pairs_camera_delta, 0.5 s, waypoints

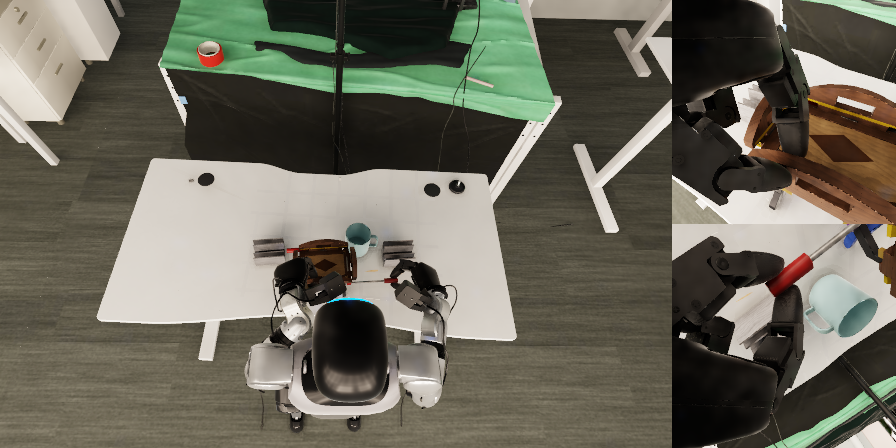R 160 155 1080, -70 20 69, -3 -97 25, 10, tips 4 74 128, 3 93 124, -44 44 62. L -61 150 1037, 26 37 89, 8 91 -40, 10, tips 18 -73 127, 17 -86 129, -33 -36 59. Camera 1129, 2 -50 -87

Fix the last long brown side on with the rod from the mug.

R: position x=-16 y=+0 z=-1 rotation rx=+0.1 ry=-0.3 rz=+0.1 grip=-10 thumb thumb_x=+0 thumb_y=+0 thumb_z=+0 index index_x=+0 index_y=+0 index_z=+0 | L: position x=+0 y=+0 z=+0 grip=-10 thumb thumb_x=+0 thumb_y=+0 thumb_z=+0 index index_x=+0 index_y=+0 index_z=+0
